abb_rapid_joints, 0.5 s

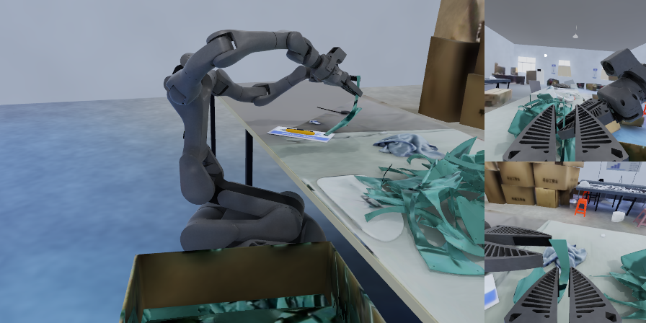R joints 52 -41 -118 -100 128 -33 -15, 417 20 285, 68 48 -55, 61 -79 7, 19. L joints 38 51 19 -98 -72 34 -35, 399 58 337, 49 -87 7, -87 -48 10, 35. Base. Camera 321 -1764 619, -20 92 -34, 98 21 0
T_ROB_R: MoveAbsJ [52.1,-40.6,-118.4,-99.7,127.9,-33.1,-15.0], vmax, fine, tool0;
T_ROB_R: g_MoveTo 18.6;
T_ROB_L: MoveAbsJ [38.4,51.1,19.3,-97.7,-72.0,33.9,-34.6], vmax, fine, tool0;
T_ROB_L: g_MoveTo 35.3;
Set_base [0.0,0.0,0.0];

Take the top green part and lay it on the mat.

T_ROB_R: g_MoveTo 13.7;
T_ROB_L: MoveAbsJ [36.8,49.2,20.8,-97.0,-71.0,33.9,-33.2], vmax, fine, tool0;
